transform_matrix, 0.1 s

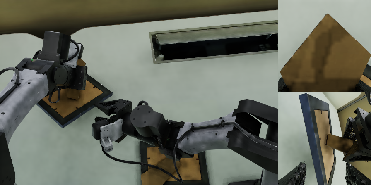R 257 127 117, 53 80 -28, 59 -11 80, 49. L 385 191 102, 42 -16 -89, -27 -96 4, 52. Camera -44 51 855, 43 -5 -90, -12 -99 0
right matrix: -0.606 0.589 0.535 0.257 0.596 -0.109 0.796 0.127 0.527 0.801 -0.284 0.117; gripper: 0.049
left matrix: 0.867 -0.267 0.420 0.385 -0.221 -0.963 -0.155 0.191 0.446 0.042 -0.894 0.102; gripper: 0.052

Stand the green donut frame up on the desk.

right matrix: -0.594 0.523 0.611 0.250 0.617 -0.191 0.763 0.129 0.516 0.831 -0.209 0.119
left matrix: 0.890 -0.222 0.399 0.374 -0.218 -0.974 -0.055 0.196 0.401 -0.038 -0.915 0.130; gripper: 0.041
